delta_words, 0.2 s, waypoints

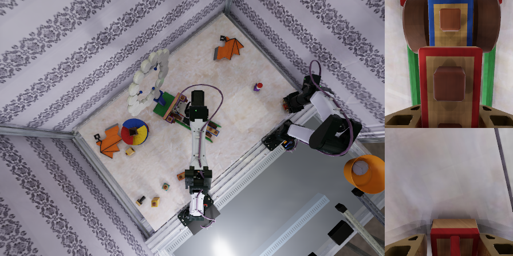R 521 935 226, 0 100 1, 31 1 -95, 36. L -20 876 152, -21 97 10, 51 2 86, 34. Camera 950, -1 99 11, 100 1 0

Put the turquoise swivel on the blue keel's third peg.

R down 1 near 1 close 36 L left 1 tipaway 0 open 25
